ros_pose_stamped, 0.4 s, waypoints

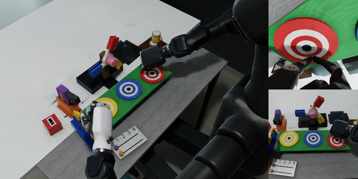R 504 -102 68, 36 -21 -91, 49 87 -1, 0, tips 12 106 164, 14 128 181, -2 93 119, -22 96 123, -41 100 123. L 430 284 223, 88 -8 -48, 15 -90 41, 52, tips 31 96 166, 32 169 174, 30 105 106, 50 108 102, 68 113 99. Camera -67 579 1036, 43 -45 -78, -72 -70 0
right_pose: {position: {x: 0.5036, y: -0.1023, z: 0.0679}, orientation: {x: 0.248, y: 0.944, z: -0.058, w: 0.208}}
right_gripper: {position: 0.0000}
right_thumb: {thumb_x: 0.0120, thumb_y: 0.1056, thumb_z: 0.1643}
right_index: {index_x: 0.0136, index_y: 0.1279, index_z: 0.1809}
right_middle: {middle_x: -0.0022, middle_y: 0.0927, middle_z: 0.1185}
right_ring: {ring_x: -0.0216, ring_y: 0.0964, ring_z: 0.1234}
right_little: {little_x: -0.0407, little_y: 0.0998, little_z: 0.1226}
left_pose: {position: {x: 0.4296, y: 0.2843, z: 0.2235}, orientation: {x: 0.842, y: 0.171, z: 0.491, w: 0.145}}
left_gripper: {position: 0.0525}
left_thumb: {thumb_x: 0.0306, thumb_y: 0.0961, thumb_z: 0.1663}
left_index: {index_x: 0.0323, index_y: 0.1693, index_z: 0.1741}
left_middle: {middle_x: 0.0304, middle_y: 0.1054, middle_z: 0.1057}
left_ring: {ring_x: 0.0505, ring_y: 0.1079, ring_z: 0.1023}
left_little: {little_x: 0.0675, little_y: 0.1134, little_z: 0.0993}

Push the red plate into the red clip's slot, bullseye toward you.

right_pose: {position: {x: 0.5023, y: -0.1003, z: 0.0562}, orientation: {x: 0.249, y: 0.944, z: -0.056, w: 0.208}}
right_thumb: {thumb_x: 0.0120, thumb_y: 0.1051, thumb_z: 0.1646}
right_index: {index_x: 0.0135, index_y: 0.1284, index_z: 0.1811}
left_pose: {position: {x: 0.4296, y: 0.2841, z: 0.2233}, orientation: {x: 0.842, y: 0.171, z: 0.491, w: 0.145}}
left_gripper: {position: 0.0564}
left_thumb: {thumb_x: 0.0306, thumb_y: 0.0968, thumb_z: 0.1663}
left_index: {index_x: 0.0323, index_y: 0.1685, index_z: 0.1741}
